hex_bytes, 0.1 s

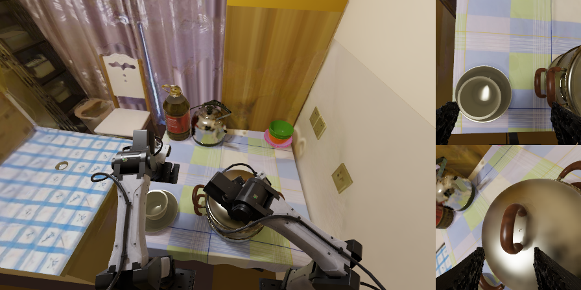R 100 560 332, 19 68 71, 60 49 -63, 52. L -182 563 389, 6 87 48, 99 -1 -10, 94. Camera 870, 2 72 69, 100 -3 0

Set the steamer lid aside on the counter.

81A80E889807812804750800800800800800800000
